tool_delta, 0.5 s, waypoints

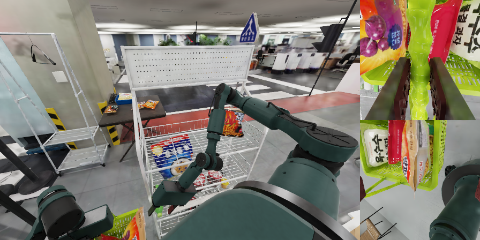R -83 558 232, -56 80 -21, 74 60 30, 84. L -306 583 153, 0 100 -1, -92 0 -39, 13. Base. Head -39 31. Camera 1437, -1 51 86, 100 1 0

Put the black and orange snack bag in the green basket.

R509522393475489469501 L500500500500499440487 E500500
